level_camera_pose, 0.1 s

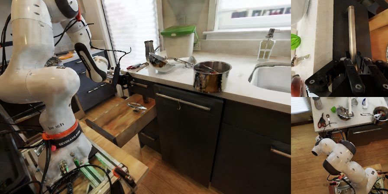R -137 443 981, 86 46 19, -36 84 -41, 15. Camera 366, -7 50 86, 99 13 0
R466611495586546519464584459015

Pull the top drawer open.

R466611495587546519464584459000
